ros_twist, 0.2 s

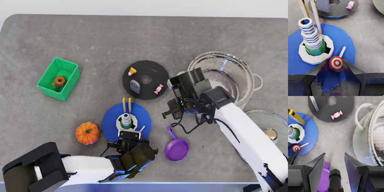R 336 -145 158, 39 18 -90, 41 -91 0, 36. L 283 -1 25, 78 -13 -61, -16 -99 0, 30. Camera -39 -15 904, 48 -2 -88, -1 -100 1

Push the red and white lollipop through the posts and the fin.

right_twist: {linear: {x: 0.000, y: 0.000, z: 0.000}, angular: {x: 0.00, y: 0.00, z: 0.00}}
right_gripper: {position: 0.036}
left_twist: {linear: {x: -0.005, y: -0.004, z: -0.010}, angular: {x: 0.01, y: 0.05, z: -0.03}}
left_gripper: {position: 0.042}
